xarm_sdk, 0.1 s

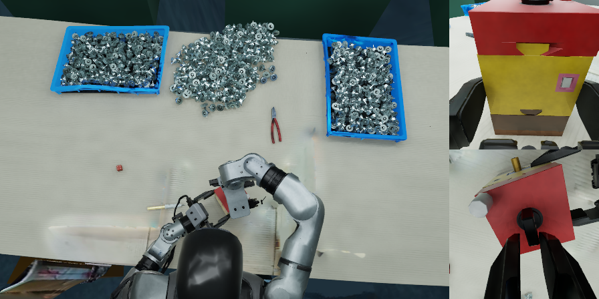R 263 -19 143, 0 -1 -100, -29 96 -1, 15. L 238 0 63, 58 -81 -8, -81 -58 0, 72. Camera 42 -8 1158, 31 1 -95, 7 -100 1
right.set_servo_cartesian([263.1, -18.8, 143.1, -179.3, -0.3, -163.1])
right.set_gripper_position(152)
left.set_servo_cartesian([238.5, 0.1, 62.9, -179.8, -85.3, -54.4])
left.set_gripper_position(749)

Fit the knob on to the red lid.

right.set_servo_cartesian([261.9, -19.9, 144.1, -179.9, -0.7, -175.6])
right.set_gripper_position(144)
left.set_servo_cartesian([238.7, 0.2, 63.0, -179.4, -85.3, -54.8])
left.set_gripper_position(327)
